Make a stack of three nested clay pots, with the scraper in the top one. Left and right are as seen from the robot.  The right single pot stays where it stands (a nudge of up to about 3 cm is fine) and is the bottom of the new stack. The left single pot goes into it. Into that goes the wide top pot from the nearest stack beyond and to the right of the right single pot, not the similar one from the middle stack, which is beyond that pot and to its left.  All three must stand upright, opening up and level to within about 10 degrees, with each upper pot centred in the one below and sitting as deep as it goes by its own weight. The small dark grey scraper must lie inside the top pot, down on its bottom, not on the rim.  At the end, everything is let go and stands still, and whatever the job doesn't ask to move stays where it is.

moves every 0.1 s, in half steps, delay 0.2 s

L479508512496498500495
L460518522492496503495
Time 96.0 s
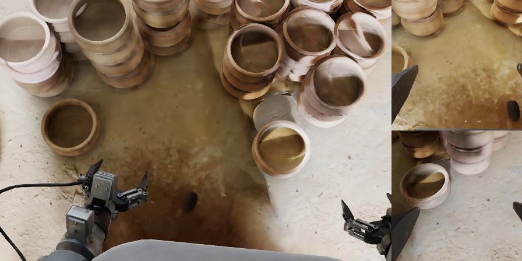C573 R593745290487560579599503514101e600651154 L464741308524558578596497473101e423668168

L443522534490494505487
L439526536490492503490e462524542
L439524536490492503493e458522544
L439528534488494505489
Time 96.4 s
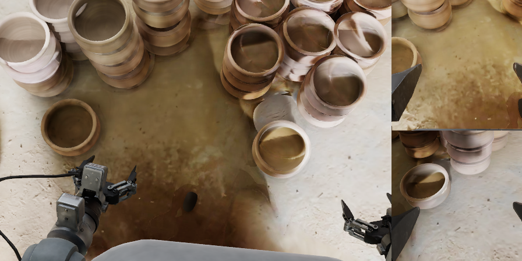C573 R593745290487560579599503514101e600651154 L455745313520562576597497477090e421671172

L439526536490492505490
L439526536490492503493
L441528534488494503489e472520545
L437528536488494505491e465518550
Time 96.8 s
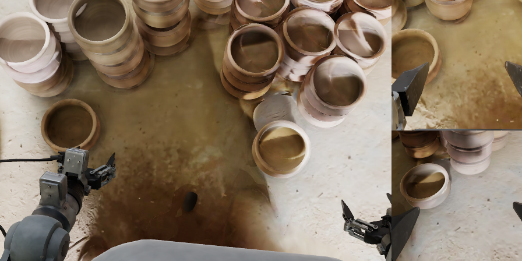C573 R593745290487560579599503514101e600651154 L443751320514570570598498483079e415676181

L437528536490492505493
L439530534490492503491
L437532534488492503492e467512552
L439530534490492503494e459506554
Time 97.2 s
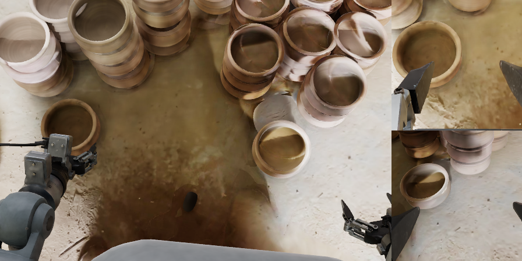C573 R593745290487560579599503514101e600651154 L433756326510575566599499487069e411679189

L441532534490494505491
L443536530488494503493
L443532532488494503495
L443532532488492503492e458494561
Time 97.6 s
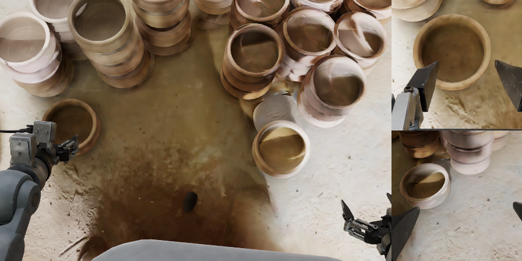C573 R593745290487560579599503514101e600651154 L421762333505579561600500492058e404681200

L447530530490492503492e452486559
L452528525492496505494
L466526518492496503500
L479514510
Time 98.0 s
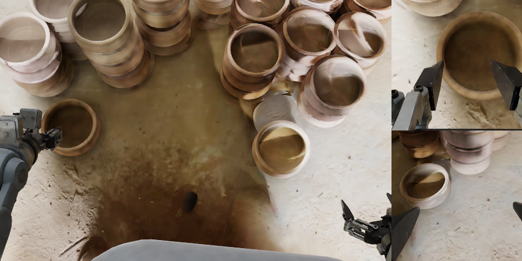C573 R593745290487560579599503514101e600651154 L411768338501583555600502496050e398681209

L483510510496498500495e463476530
L483512510496498500495e455468533
L477512510
L488512505496500500500
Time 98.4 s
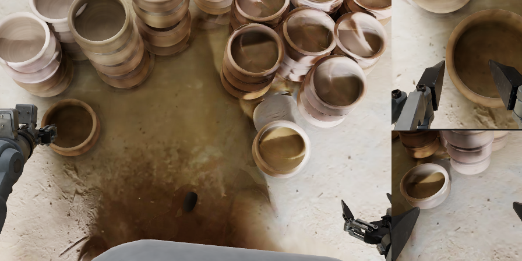C573 R593745290487560579599503514101e600651154 L406770341499585553600502498046e394679216

L488510505e476480525
L487506507498498502500e469474527
L484508506
L490510505496500500500
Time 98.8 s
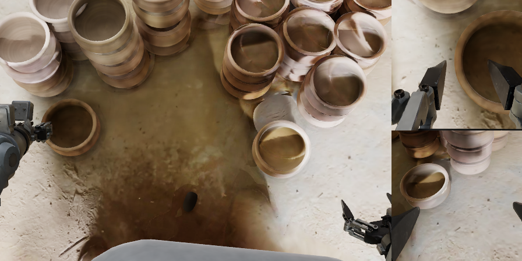C573 R593745290487560579599503514101e600651154 L404772342498586551600503499045e390676220

L492506503e486486518
L494500503e485486512
hold
hold
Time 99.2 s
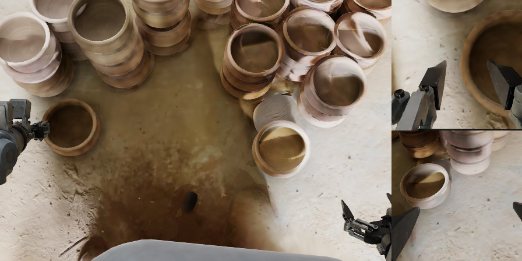C573 R593745290487560579599503514101e600651154 L402773343498587550600503499045e388674223

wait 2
L501524506
L501548512
L503566514
L501572514e510514543
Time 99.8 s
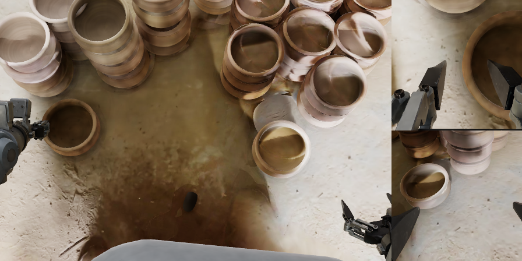C573 R593745290487560579599503514101e600651154 L403778345498586550600503499045e388675226

L499558512e504506540
L495544507
L496520504500498502460
L502508500500498500460
